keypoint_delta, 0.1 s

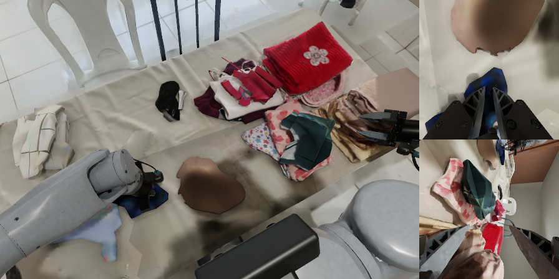R 459 642 319, -81 42 40, -38 -91 20, 74. L -185 758 144, 15 99 4, 30 -1 -95, 13. Camera 824, 0 92 39, 100 0 0

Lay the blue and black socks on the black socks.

R500500500 L501498502496500514504499489
